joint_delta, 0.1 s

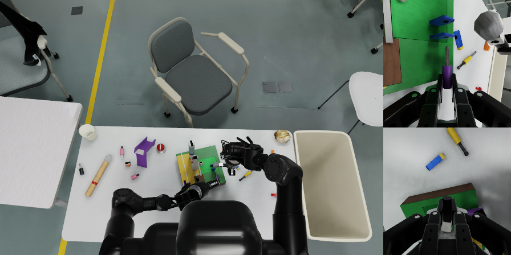R joints 94 -5 -41 62 -109 26 34, 389 -123 146, 6 2 -100, -100 -4 -6, 15. L joints -40 1 -5 -82 -124 -19 -29, 317 -71 89, 45 -58 -68, 20 -67 71, 15. Camera 28 29 1372, 41 3 -91, 6 -100 0

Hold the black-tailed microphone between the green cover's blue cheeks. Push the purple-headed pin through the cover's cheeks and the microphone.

R478553488430469459537485 L499501501502499502500485
